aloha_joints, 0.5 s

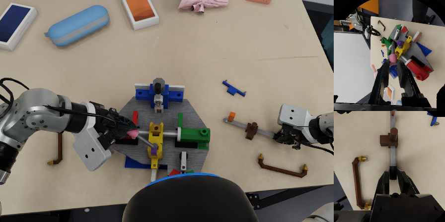R joints -51 -74 73 50 46 -13 67, 280 -305 17, 23 43 -87, 88 -47 0, 17. L joints -83 74 -66 7 -22 -54 -60, 261 70 202, 3 -73 -69, -21 67 -71, 16. Camera 37 23 696, 46 -5 -89, -11 -99 0
[-1.451, 1.296, -1.157, 0.129, -0.391, -0.947, -1.041, 0.20, -0.893, -1.285, 1.270, 0.868, 0.804, -0.225, 1.163, 0.21]

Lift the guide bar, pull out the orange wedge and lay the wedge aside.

[-1.575, 1.105, -1.032, 0.158, -0.147, -1.004, -1.177, 0.00, -0.894, -1.285, 1.270, 0.868, 0.804, -0.224, 1.163, 0.00]
